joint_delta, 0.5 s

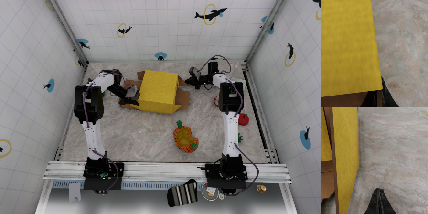R joints 4 149 112 -21 -60 -52, 558 -142 26, 24 87 -42, 96 -28 -3, 0. L joints -5 124 92 -69 44 105, 358 158 79, -19 -68 -71, -97 25 1, 3. Camera -165 -14 946, 50 4 -87, 2 -100 -3

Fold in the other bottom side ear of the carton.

R500493495507500500500 L500500500499500500497
